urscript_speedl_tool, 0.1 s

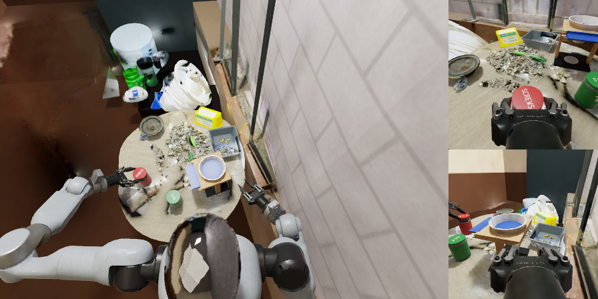R 91 1071 361, -56 37 74, 80 0 60, 37. L -440 1162 444, 62 61 49, 62 -1 -78, 71. Camera 1281, 0 89 45, 100 -1 0

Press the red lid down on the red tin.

speedl(in_tool([0.000, 0.000, 0.000, 0.00, 0.00, 0.00]), a=5) # right
rq_move(164) # right
speedl(in_tool([-0.013, -0.002, 0.004, 0.00, 0.00, 0.00]), a=5) # left
rq_move(179) # left
